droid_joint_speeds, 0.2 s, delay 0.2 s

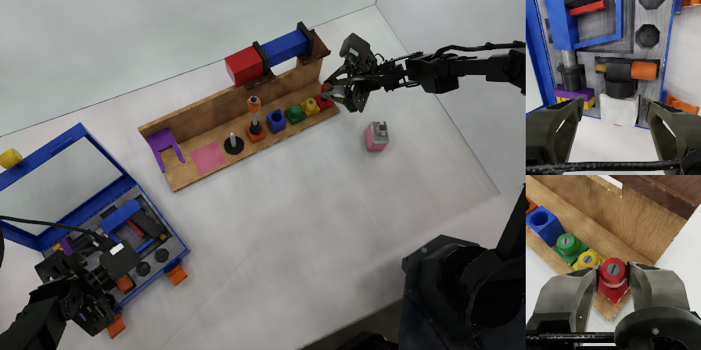R joints -26 34 17 -103 -43 55, 492 -360 74, 58 46 -67, 61 -80 -1, 27. L joints -5 7 45 9 20 68, 353 275 100, 33 4 -94, -93 -14 -33, 67. Camera 153 15 763, 31 -17 -94, -51 -86 -1

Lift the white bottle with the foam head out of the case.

[0.01, -0.01, 0.00, -0.02, 0.00, -0.01, 1.00, 0.05, 0.05, -0.09, -0.08, 0.15, 0.14, 0.00]
